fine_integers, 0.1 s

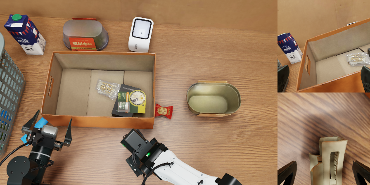R 163 -58 27, 14 11 -98, 65 -76 1, 77. L 242 230 189, 99 -13 -10, -15 -95 -28, 94. Camera 64 -44 923, 36 2 -93, 6 -100 0
16333,-5831,2707,-28872,-10733,-2610,7749,24220,22972,18892,-22060,4660,-20295,9420

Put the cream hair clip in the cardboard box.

16170,-6018,2206,-28867,-10818,-2171,6735,24221,22971,18902,-22045,4659,-20309,9420
